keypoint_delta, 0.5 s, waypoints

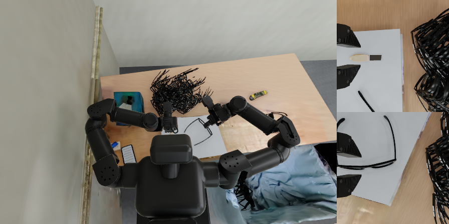R 237 1071 451, -7 99 13, 88 0 47, 33. L -9 1091 436, 0 99 15, 100 0 3, 34. Camera 1219, -2 89 45, 100 2 0

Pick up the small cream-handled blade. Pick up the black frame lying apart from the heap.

R506493501494499501502499505 L499495498500500503500500504
